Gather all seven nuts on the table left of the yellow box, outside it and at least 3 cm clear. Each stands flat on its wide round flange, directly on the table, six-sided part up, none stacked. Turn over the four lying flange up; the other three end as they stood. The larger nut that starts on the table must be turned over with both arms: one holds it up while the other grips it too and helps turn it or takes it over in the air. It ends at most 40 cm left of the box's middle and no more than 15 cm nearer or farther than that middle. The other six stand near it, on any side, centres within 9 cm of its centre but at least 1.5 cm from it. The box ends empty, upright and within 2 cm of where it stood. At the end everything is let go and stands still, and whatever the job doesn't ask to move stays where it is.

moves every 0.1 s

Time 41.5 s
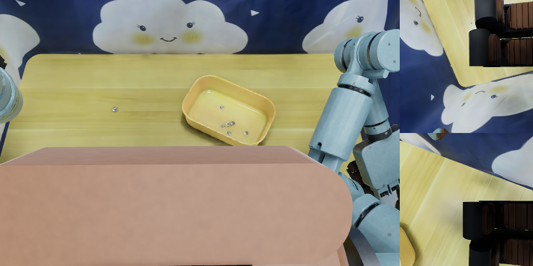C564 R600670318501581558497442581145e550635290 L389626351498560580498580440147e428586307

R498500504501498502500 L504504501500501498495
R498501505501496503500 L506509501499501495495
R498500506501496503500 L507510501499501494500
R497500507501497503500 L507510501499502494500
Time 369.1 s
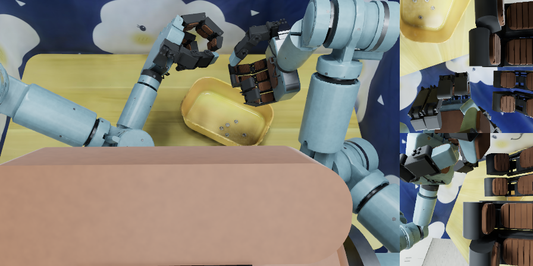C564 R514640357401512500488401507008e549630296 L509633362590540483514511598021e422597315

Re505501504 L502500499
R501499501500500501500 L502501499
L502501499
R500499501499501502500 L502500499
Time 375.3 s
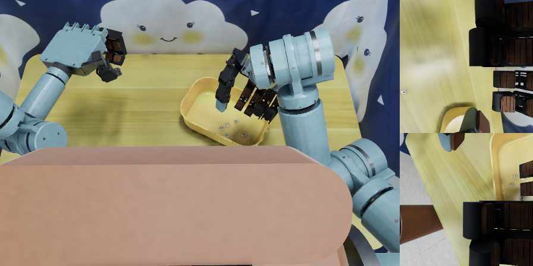C564 R519662345443561445440423476090e553638294 L452656369529596497496505600021e408574314

R500503498500497498500 L493503501501500503500
R501503498501498497511 L493503501500500503500
R500505498501496496511 L489505501500499505500
R500505498500495497505 L488506501501499506500
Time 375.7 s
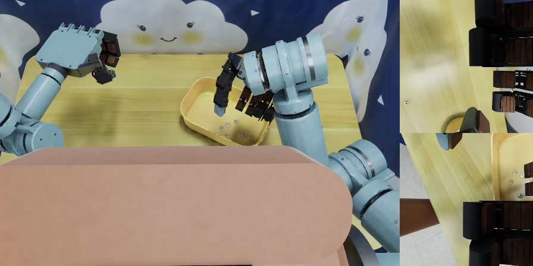C564 R519664343450565442438427471100e553639293 L447659370521598498495504600021e408574314

R500505497500495497500 L488505502501499506500
R500505497501496496500 L488505502501499505500
R500505497501496496500 L488506501501499505500
R500504499500497498500 L492504500500500504500
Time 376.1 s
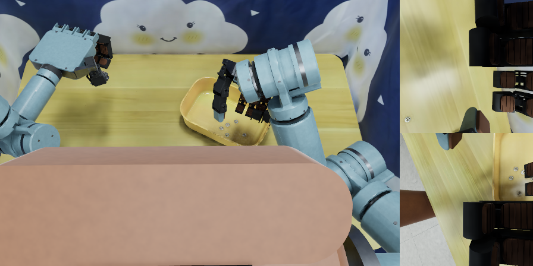C564 R519666342458567440437430467100e553641292 L442661370513599499493502600021e409574314

R500504499500497498511 L493503501500500504500e495500501
R500504498500496496511 L489505502501499505500e495501501
R500505497500496496505 L488506502501499505500
R500505497501496496500 L488506501500499506500
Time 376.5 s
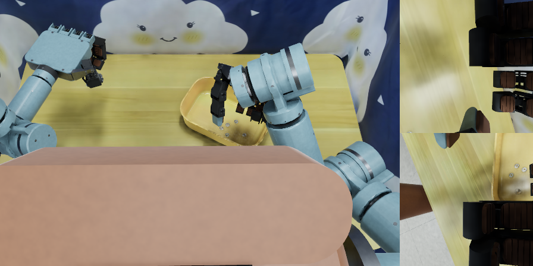C564 R519668341465570438435434463109e553641291 L437663371505600500492500600021e408575314

R500505497501495496500 L488505501500499505500
R500505497500495496500 L488505502501500505500
R500504499500498498500 L493504501501500504500
R500503499500498498511 L493504500500499504500
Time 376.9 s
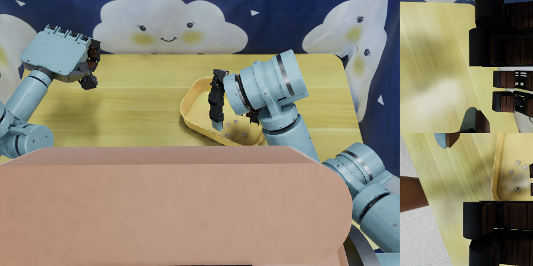C564 R519670341471572436434437459109e553642291 L433665371498600501491499600021e408575314

R500505497500496497511 L489505501500499505500
R500505497501495496505 L488505502501500505500e495503502
R500505497501495496500 L488506502501500506500e495504502
R500505498500496496500 L487506501501499506500
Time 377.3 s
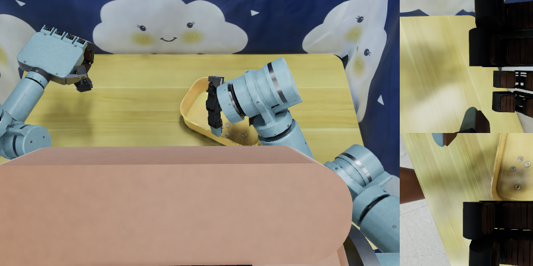C564 R519673339481574435433442454119e554644289 L428668372489599502491497600021e408576314

R500505498500496496500 L488506501501499505500
R500503498501497498500 L493504501500499503500
R500506496501494496511 L498501500
R500511495501490492511
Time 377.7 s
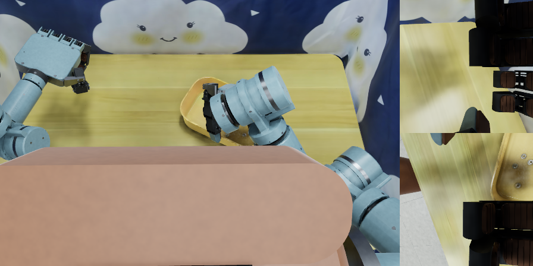C564 R519675338492575435434447447126e554645288 L425669372485599502490496599021e408577315

R500510495501492493505
R500510495500492493515
R500512495500491492515
R500511495501492493507
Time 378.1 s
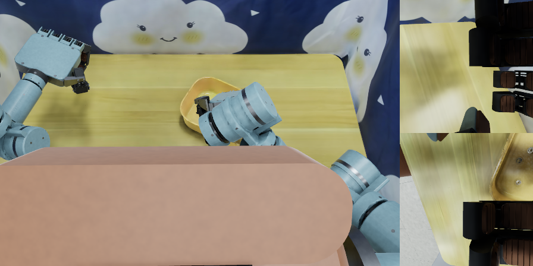C564 R519679336507576435436454439141e554647286 L425669372485599502490496599021e408577315

R500506497501495496500 Le494500501
R500507498 Le494500501
R500509499500499499500
R500509499
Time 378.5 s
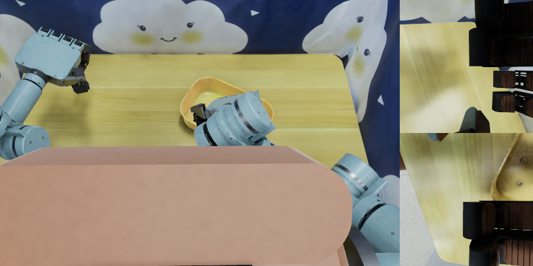C564 R519683335514576437437457435142e555649285 L425669372485599502490496599021e407577315

R500508500
R501507500500499499500
R501506499e505501503
R500506499e504501504
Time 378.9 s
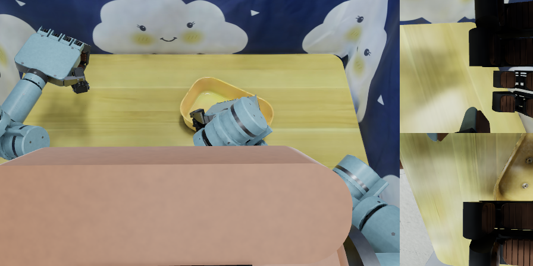C564 R519687334515575436438457435142e556650284 L425669372485599502489496599021e407577315

R501505500500499499500
R500504500
R500504500
R501504500
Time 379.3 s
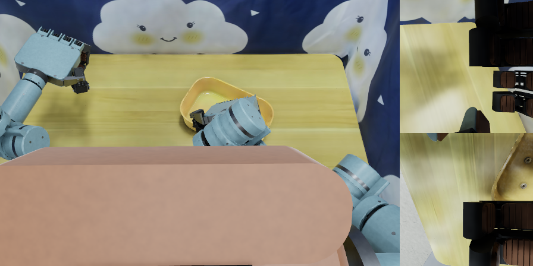C564 R519688334516576437438458434142e556650284 L425669372485599502490496599021e406577315

R501504500500499499500
R500503500
R500503500
R500503500
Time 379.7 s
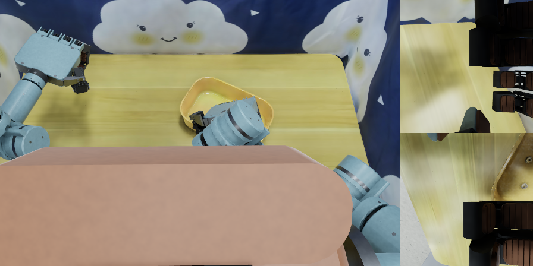C564 R519689334517576437438459433142e556650284 L425669372485599502490496599021e406577315

R500502500
R500502500
R500502499
R500502499
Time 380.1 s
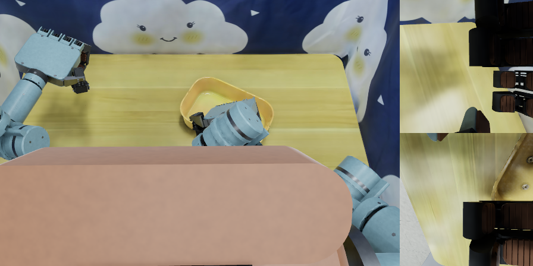C564 R519690334517576437438459433142e557651284 L425669372485599502490496599021e406577315

R500503500e503499505
R500503500500499499500e504499505
R501502501
hold
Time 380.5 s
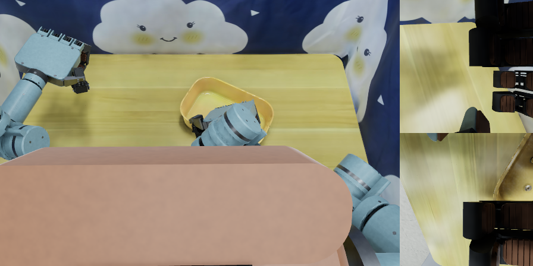C564 R519692334518575437438459433142e557651285 L425669372485599502490496599021e406577315

R500502500
hold
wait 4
R500501500
R499501501
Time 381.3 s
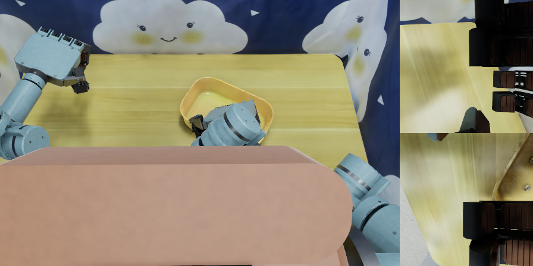C564 R519692334519575437438459433142e557651285 L425669372485599502490496599021e406577315

R498501501
R499502501
R499502501
R498502501
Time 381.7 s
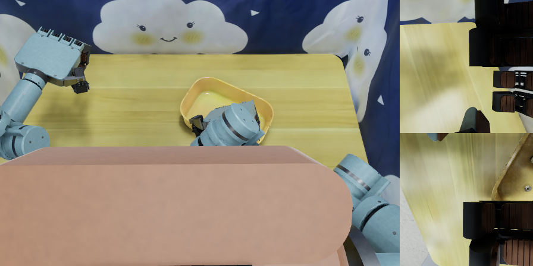C564 R519693334519575437438459433142e557651285 L425669372485599502490496599021e406577315

R498501500
R499501500
R499501501
R500502501
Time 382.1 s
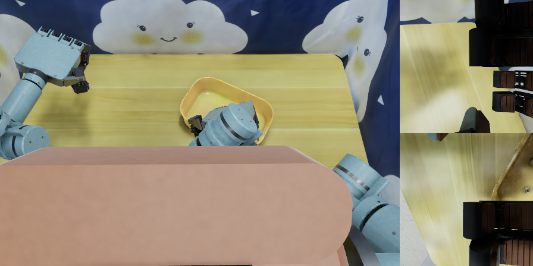C564 R518694335519575437438459433142e557651285 L425669372485599502490496599021e406577315

R500502500
hold
R500501500
R500502500
hold
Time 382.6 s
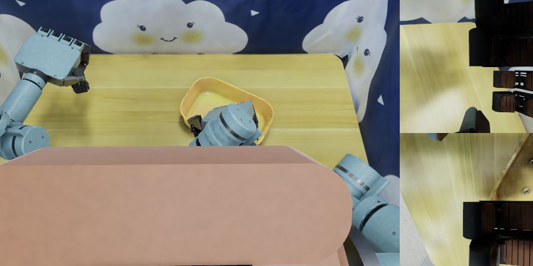C564 R518694335519575437438459433142e557651285 L425669372485599502490496599021e406577315

R500502500
R500500500
R500500500
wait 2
R505500502500495500500
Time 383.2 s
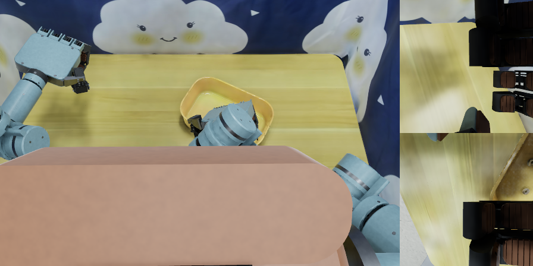C564 R518694335518576437438459433142e557651285 L425669372485599502490496599021e406577315

R510500504500491500500
R507501503500495500500
R506501503500495500500
R508500503500492500500
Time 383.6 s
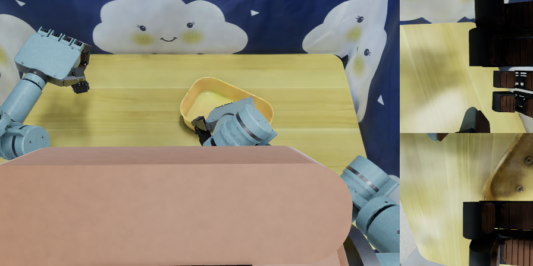C564 R520694336526575439446459426142e562653285 L425669372485599502490496599021e406577315

R508501503500494501500
R507501504500495501500
R507500504500494500500
R507500503500495500500
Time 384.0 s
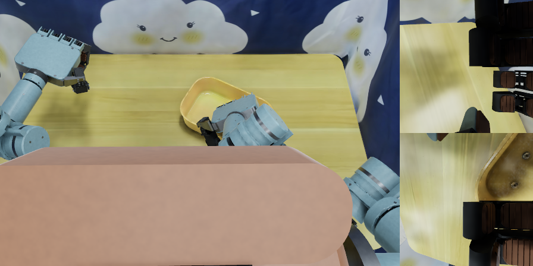C564 R524694338532575443455459421142e569656286 L425669372485599502490496599021e406577315

R506501503500496500500
R505501503500496500500
R504500502500496500500
R504500502500497500500
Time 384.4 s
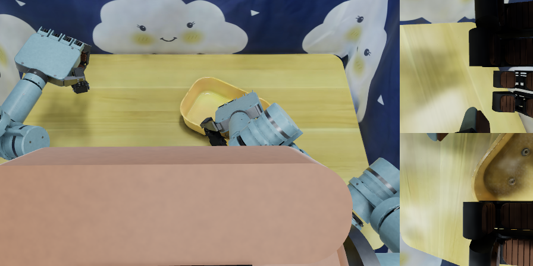C564 R526694339536575445460459418142e572657286 L425669372485599502490496599021e406577315

R504500503500497500500
R504500502500497500500
R503501502500498500500
R502501501
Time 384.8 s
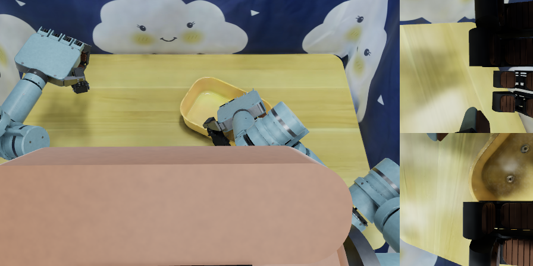C564 R527694340538575446463459416142e575657287 L425669372485599502490496599021e406577315

R502500501500498500500
R502500501
R503501501500498500500
R502500502
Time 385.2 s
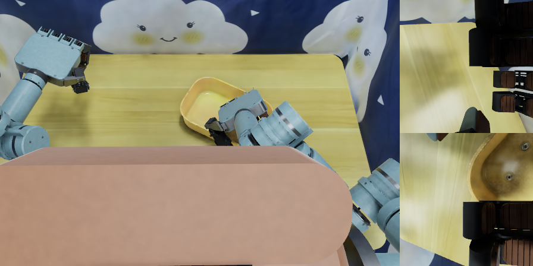C564 R528694340540575448466459415142e576658287 L425669372485599502490496599021e406577315

R502500502500499500500
R502500501500498500500
R502501501
R502500502500498500500
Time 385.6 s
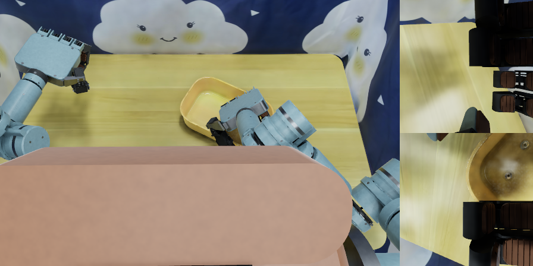C564 R529694341541575449468459415142e577658287 L425669372485599502490496599021e406577315

R502500501
R502500501500499500500
R502500501500498500500
R502501501
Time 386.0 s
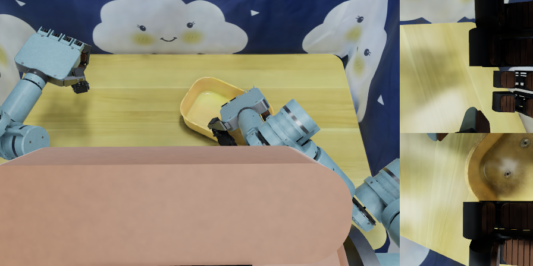C564 R530694342543575450470459414142e579658288 L425669372485599502490496599021e406577315

hold
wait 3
R500500500
R501500499
R502500498
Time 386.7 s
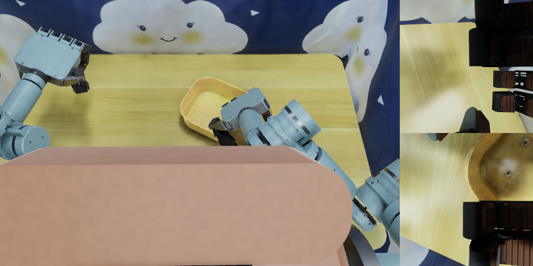C564 R530694342543576450471459413142e580658287 L425669372485599502490496599021e406577315

R502500498
R501500498
R501500498
R502500498
